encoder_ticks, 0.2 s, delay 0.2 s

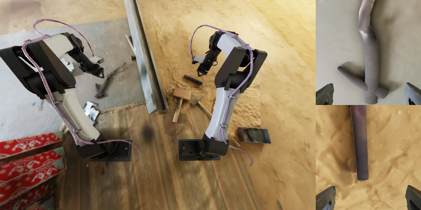R joints -11 154 133 -69 2 -68, 500 -334 95, 0 -5 -100, 84 -54 3, 72. L joints 20 145 118 -62 1 42, 458 396 104, 3 -1 -100, -37 -93 -1, 72. Camera 61 -4 655, 31 -2 -95, -1 -100 2
1924,3798,3564,1266,2075,1269,72,2278,3695,3390,1346,2057,2525,72

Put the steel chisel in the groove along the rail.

1927,3813,3578,1237,2074,1264,71,2281,3702,3395,1330,2056,2528,72
